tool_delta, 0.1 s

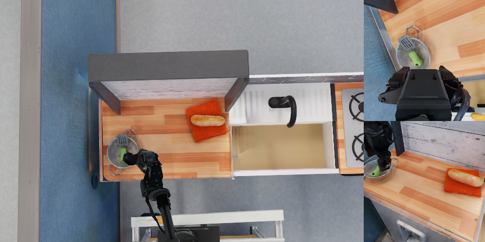R -127 1063 -6, -34 93 11, 89 35 -29, 50. Camera 1156, 0 100 10, 100 0 0

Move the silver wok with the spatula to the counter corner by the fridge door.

done
